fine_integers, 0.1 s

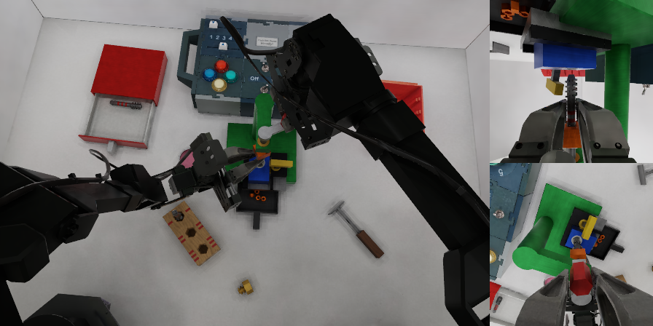R 394 -42 252, 1 0 -100, -90 -43 -1, 20. L 372 0 105, 48 -83 -29, 87 50 -1, 10. Camera 154 16 774, 29 1 -96, 9 -100 1
39440,-4158,25173,-26492,16755,-79,1956,37151,11,10517,9582,16722,-7226,1005

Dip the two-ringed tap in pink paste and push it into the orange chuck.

39621,-4133,25568,-26519,16735,-60,0,37139,23,10535,9592,16690,-7244,0
